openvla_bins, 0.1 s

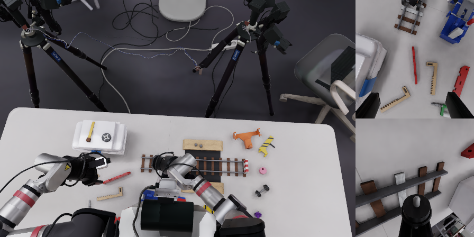R -96 216 1315, -47 5 88, -87 -21 -45, 7. L -348 229 1143, 38 25 89, 28 88 -37, 87. Camera 1358, -1 -37 -93

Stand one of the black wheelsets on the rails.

128 129 130 128 128 128 0 128 128 128 128 128 128 255
